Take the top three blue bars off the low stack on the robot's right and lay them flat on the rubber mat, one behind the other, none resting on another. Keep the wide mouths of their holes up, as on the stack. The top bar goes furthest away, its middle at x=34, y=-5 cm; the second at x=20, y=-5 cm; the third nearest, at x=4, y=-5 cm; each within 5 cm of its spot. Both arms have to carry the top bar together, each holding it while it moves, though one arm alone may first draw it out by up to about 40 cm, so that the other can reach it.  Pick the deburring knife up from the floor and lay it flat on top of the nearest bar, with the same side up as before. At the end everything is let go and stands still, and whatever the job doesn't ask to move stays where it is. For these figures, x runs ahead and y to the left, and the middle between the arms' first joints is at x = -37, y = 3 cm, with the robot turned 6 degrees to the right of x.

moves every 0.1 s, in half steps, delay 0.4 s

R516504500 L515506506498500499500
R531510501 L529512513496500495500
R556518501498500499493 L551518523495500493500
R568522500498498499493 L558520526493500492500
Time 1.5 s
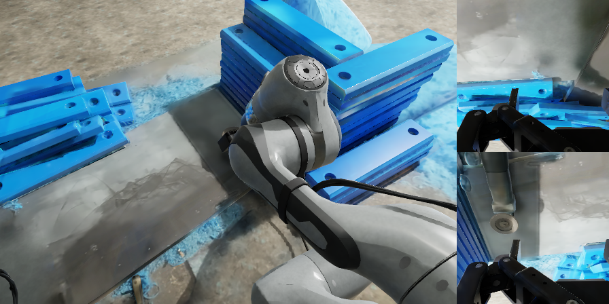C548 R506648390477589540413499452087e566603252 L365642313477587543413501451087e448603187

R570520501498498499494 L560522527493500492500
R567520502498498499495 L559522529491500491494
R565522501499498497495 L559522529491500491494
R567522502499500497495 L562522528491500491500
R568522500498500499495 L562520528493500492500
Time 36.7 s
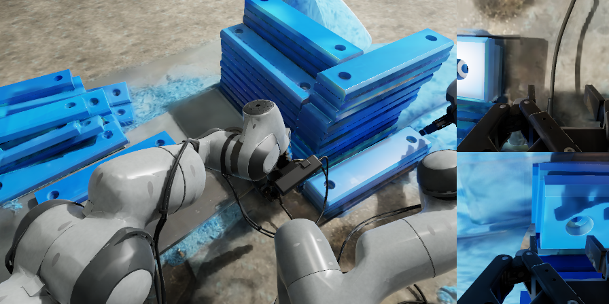C548 R674706456478591535414499449054e611639341 L542700385531595494419523447056e448605299

R502526501 L524508515
R502520501 L526508516
R502514501 L526508514
R502506501499502497460 L525508513
R502502501499502497460 L525508513
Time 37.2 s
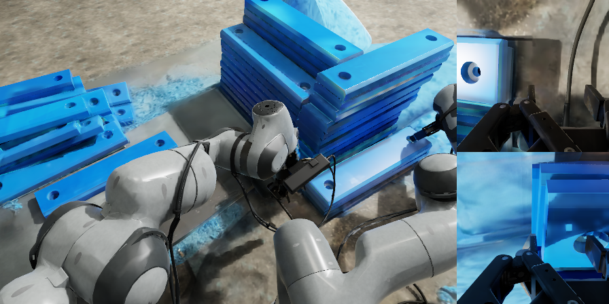C548 R672716458479591535413499450054e611643342 L548703388532595495419524447056e452611302

R500502500498500499460 L524508515501502498500
R501498498498500499460 L526508516
R501498498498500499465 L518506512
R501498498500500500466 L514504508
R497490496501500498466 L507500504
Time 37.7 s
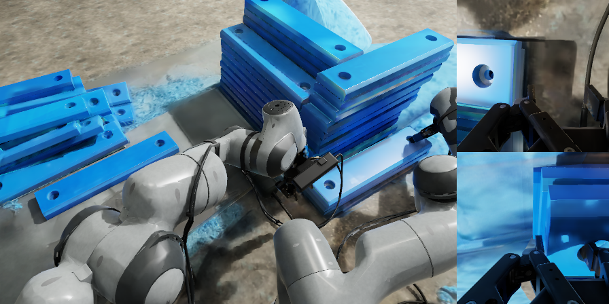C548 R673719459480591536413500451039e611645342 L555705391532595495419525447056e457618305

R496482495
R480482487502500496490
R464486483
R455492478
R462492482
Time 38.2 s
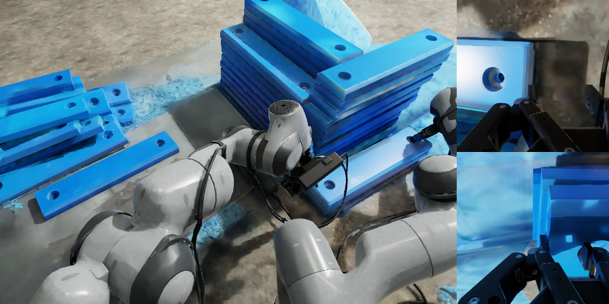C548 R673718458480591535413500451034e611644341 L559706393533594495419525448056e459624306

R473488488
R480490496
R482492495
R486492497
R484490496
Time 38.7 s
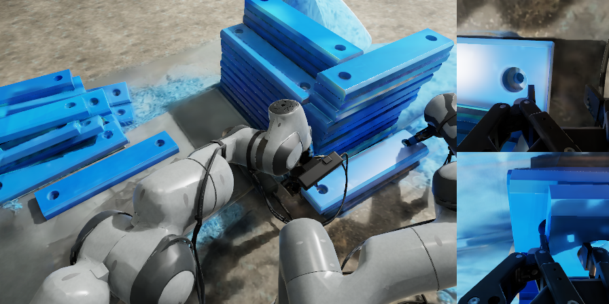C548 R666717454481592535413501450034e614636331 L558706393532594495419525448056e459624306

R482490495
R482490495
R482492495
R488492498
R493492501
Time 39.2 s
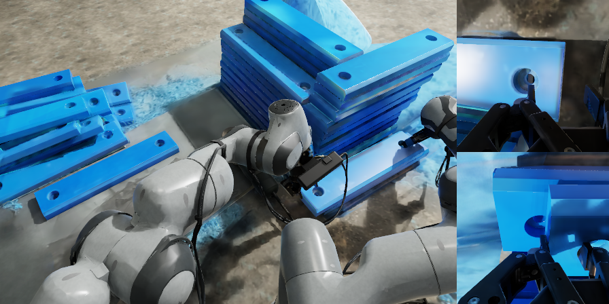C548 R662717452481592535413501450034e614634328 L558706393532594495419525448056e459624306

R498490504
R498490504
R498490504
R499492502
R499496502
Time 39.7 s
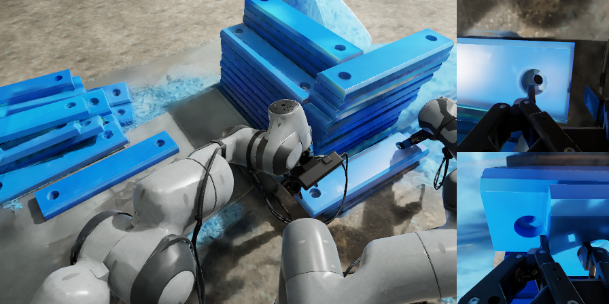C548 R660717451481592535413501450034e614632325 L558706393532594495419525448056e459624306

R501498503
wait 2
L503514499
L507528499
L510540498
L512536499
L507528499
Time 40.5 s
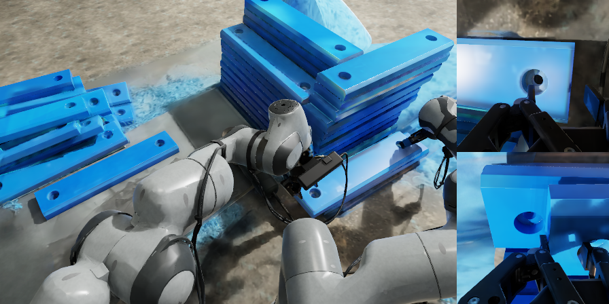C548 R660716451481591536413502451034e614632325 L558707393532594495419525448056e460624306

L504522502
L501518503
L501516503
L502510501
L502510501
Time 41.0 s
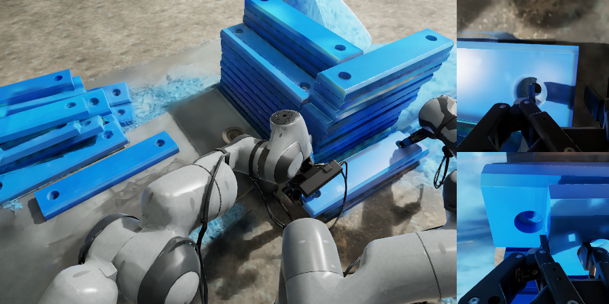C548 R660716451481591536413501451034e614632325 L560715392533594495419525448056e461628307

L501512503
L499514502
L501512503
L502504501
hold
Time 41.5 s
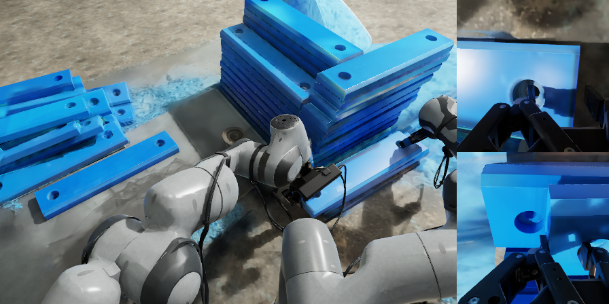C548 R660716451481591536413501451034e614632325 L561718392533594495419525448056e462630307

L500498500502500501460
L497500501502500501460
L498500499502500501460
L498498499500500500460
L498500499500500500462
